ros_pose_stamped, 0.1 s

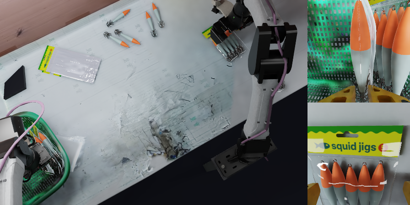R 391 -486 28, -2 16 -99, 12 -98 -16, 94. L 286 275 89, 0 6 -100, 17 -98 -6, 13. Camera 58 3 1059, 22 -12 -97, -49 -87 0
right_pose: {position: {x: 0.3907, y: -0.4861, z: 0.0281}, orientation: {x: -0.995, y: -0.059, z: 0.004, w: 0.079}}
right_gripper: {position: 0.0937}
left_pose: {position: {x: 0.2858, y: 0.2753, z: 0.0890}, orientation: {x: -0.996, y: -0.088, z: -0.002, w: 0.030}}
left_gripper: {position: 0.0132}

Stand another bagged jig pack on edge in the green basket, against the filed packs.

right_pose: {position: {x: 0.3898, y: -0.4858, z: 0.0284}, orientation: {x: -0.995, y: -0.060, z: 0.006, w: 0.080}}
right_gripper: {position: 0.0944}
left_pose: {position: {x: 0.2854, y: 0.2752, z: 0.0889}, orientation: {x: -0.996, y: -0.088, z: -0.001, w: 0.030}}
left_gripper: {position: 0.0000}
